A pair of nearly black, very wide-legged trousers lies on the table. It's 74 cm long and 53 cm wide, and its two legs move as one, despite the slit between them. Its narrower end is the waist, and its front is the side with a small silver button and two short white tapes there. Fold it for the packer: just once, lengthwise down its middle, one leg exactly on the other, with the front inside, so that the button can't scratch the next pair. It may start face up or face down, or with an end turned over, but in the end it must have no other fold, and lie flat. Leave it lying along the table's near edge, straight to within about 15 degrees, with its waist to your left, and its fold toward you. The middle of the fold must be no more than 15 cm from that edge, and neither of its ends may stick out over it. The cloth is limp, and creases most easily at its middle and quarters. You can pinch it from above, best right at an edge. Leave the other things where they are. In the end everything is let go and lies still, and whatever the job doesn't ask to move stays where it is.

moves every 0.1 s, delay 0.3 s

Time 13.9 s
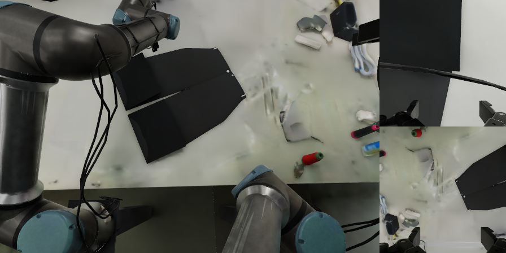C571 R589582323501588547400502498088 L457716426500600502453498588088

L502514500
L502507500
L502504500
L501502501
hold
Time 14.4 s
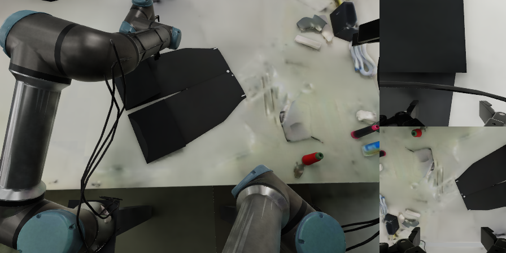C571 R589582323501588547400502498088 L458729426500600500458500591088

hold
hold
R500502503
R499507511499499501500
R498516523497497502500
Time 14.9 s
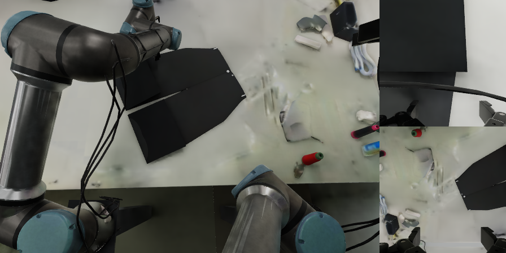C571 R589582323501588547400502498088 L458730426500600500458500591088

R494528539495495504500
R488543556492493505500
R476560571490492506500
R461578584487490506500
R464566568490492504500
R448581572488491504500
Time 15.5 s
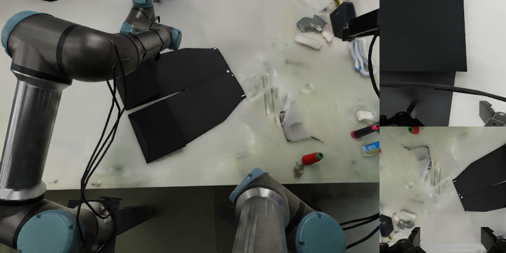C571 R588588331497590544400499495088 L458730426500600500458500591088

R428597573487490503500
R438581558490492502500
R416601558488491501500
R435577541491493500500
R412600538490492499500
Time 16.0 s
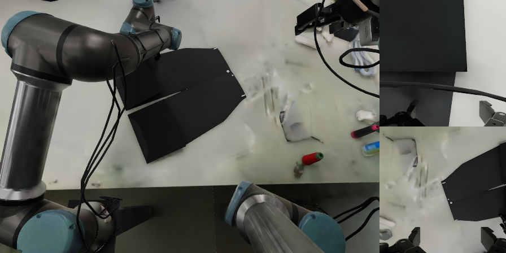C571 R575611353489594532401493486088 L458730426500600500458500591088

R431577526492494499500
R406602522490492497500
R426580513492494498500
R402606505491492496500
R423582501493493497500
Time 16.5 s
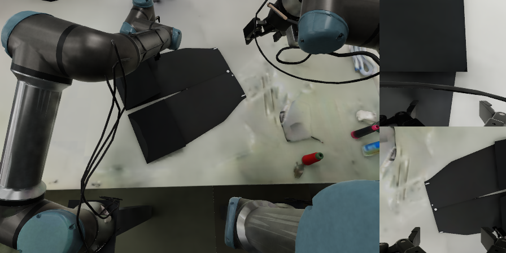C571 R552637367486597521403491479088 L458730426500600500458500591088

R402606490492492495500
R425582489494494496500
R408603475493492495500
R431578478495494496500
R418596464494493495500
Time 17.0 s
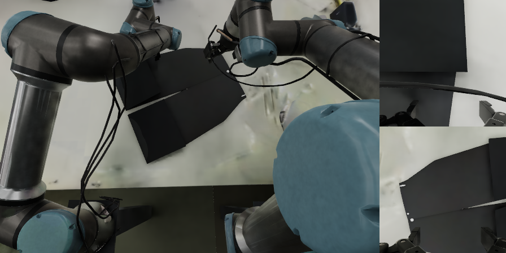C571 R526665368488599511404492472088 L458730426500600500458500591088

R439573470496494496500
R430588457496493494500
R429594447496493493500
R443576455497494495500
R446576450497495495500
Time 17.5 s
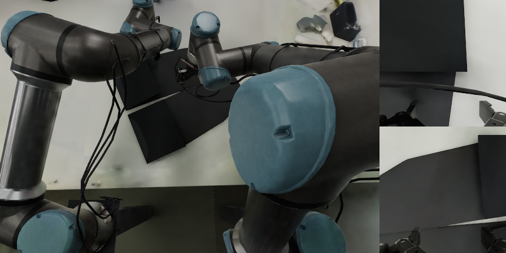C571 R503692360492600505406494466088 L458730426500600500458500591088

R456566453497495495500
R466554460498496496500
R477538471498497497500
R486523482
R493513490
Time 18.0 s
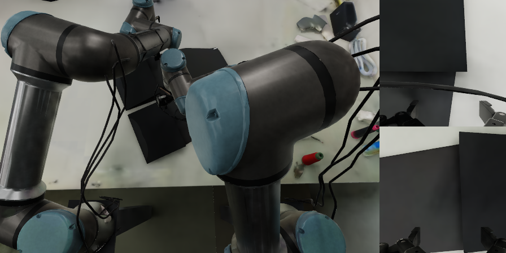C571 R486715347498600501408498460088 L458730426500600500458500591088

R496506496
R498503498
hold
hold
hold
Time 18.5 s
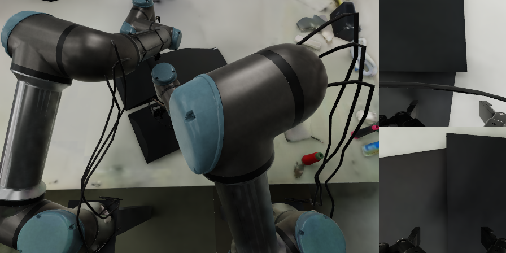C571 R481722341500600499409500458088 L458730426500600500458500591088

hold
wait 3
R501500501500500500460 L500501500500500500460
R501501501500500500460 L500502500500500500460
R500502501500500500460 L500502500500500500460
R500503500 L500503501
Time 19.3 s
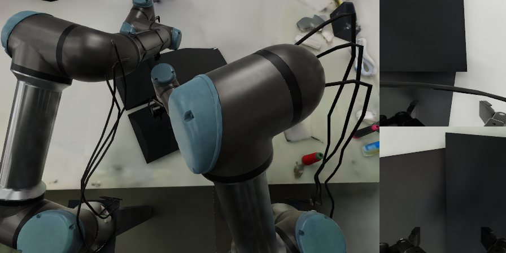C571 R481723340500600499409500458088 L458730426500600500458500591088

R500504500500500500460 L500504501500500500461
R500505499500500500473 L500505501500500500475
R500506499500500500487 L499506501500500500489
R500506499500500500492 L499506501499500500492
R500506499500500500495 L499506501
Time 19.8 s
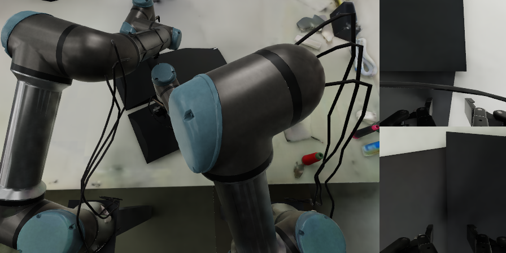C571 R481723341500600500409500458051 L458730426500600500458500591049

R500506499 L499506500
R500506499 L500506500
R500506499 L500506499
R500505499 L500506499
R500505499 L500507499
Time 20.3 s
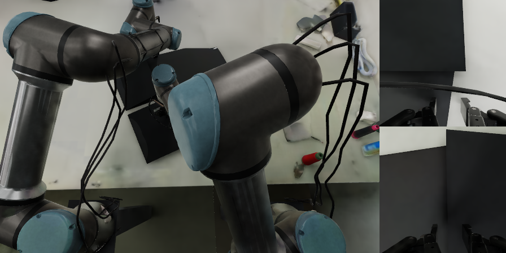C571 R481724341500600500409500458040 L458731427500600500458500591039

R500505499 L500507499
R500506499 L500507499
R500506499 L500507499
R500506499 L500507499
R500506499 L500507499
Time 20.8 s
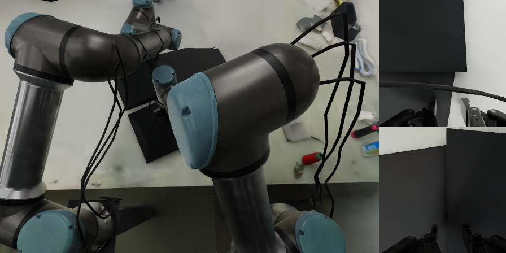C571 R481725341500600500409500458040 L458732427500600500458500591039

R500505500 L500506500
R500505500 L500507500
R500505500 L500507500
R500506499 L500507499
R500500500 L500500500
